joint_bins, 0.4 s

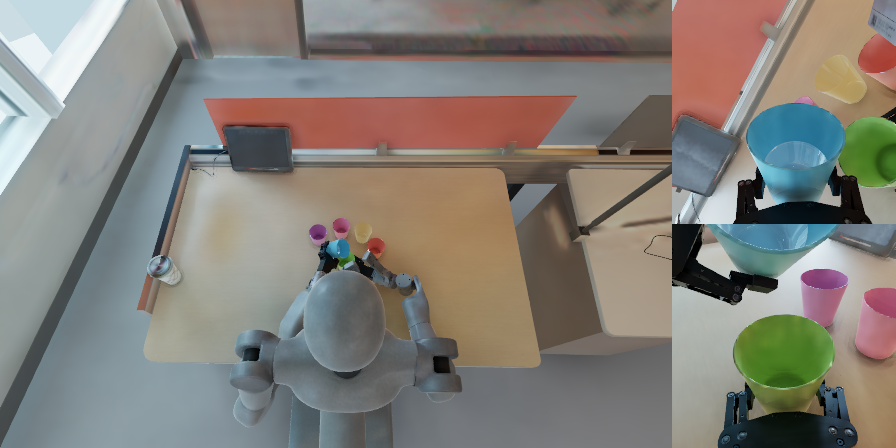R joints 1 14 -14 -80 1 -2 51, 422 -4 50, 41 87 -29, 91 -42 0, 60. L joints 15 9 30 -120 55 34 -17, 434 55 167, 91 -20 -36, -41 -54 -73, 61. Camera -105 16 1366, 48 2 -88, 3 -100 0

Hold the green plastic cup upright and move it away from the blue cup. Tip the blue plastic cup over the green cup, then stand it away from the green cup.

124 131 131 125 129 127 127 72 136 132 95 123 62 105 116 69
